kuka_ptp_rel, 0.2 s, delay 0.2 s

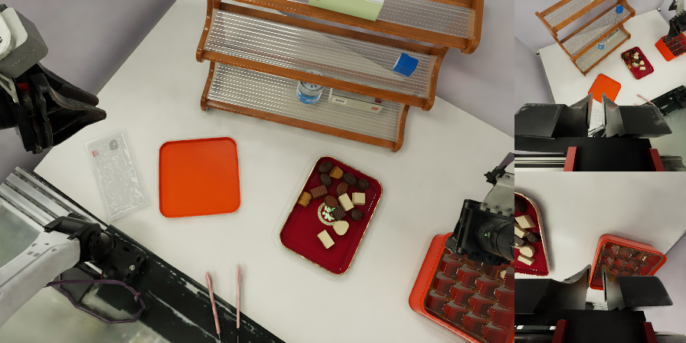R joints 0 110 91 -55 -4 -20, 396 -316 109, 28 7 -96, 31 -95 3, 22. L joints 15 54 88 -71 36 24, 207 283 372, 80 -36 -48, -40 -92 1, 20. Camera 150 -1 762, 24 14 -96, 53 -85 1

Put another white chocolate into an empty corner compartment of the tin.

R: PTP_REL {A1 9.00, A2 1.39, A3 1.09, A4 -3.08, A5 0.90, A6 -0.95}
R: GRIP(21.6)
L: GRIP(19.8)
